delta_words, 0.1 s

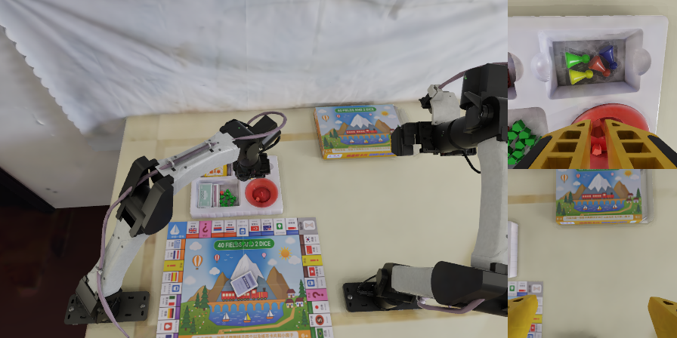R 369 554 399, -2 88 47, 100 1 4, 94. L 6 806 465, 13 97 19, 99 -15 5, 10. Camera 874, 0 86 51, 100 0 0

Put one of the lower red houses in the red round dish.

R right 0 tipaway 0 L right 12 near 20 tipnear 2 ccw 4 tipright 4 close 4
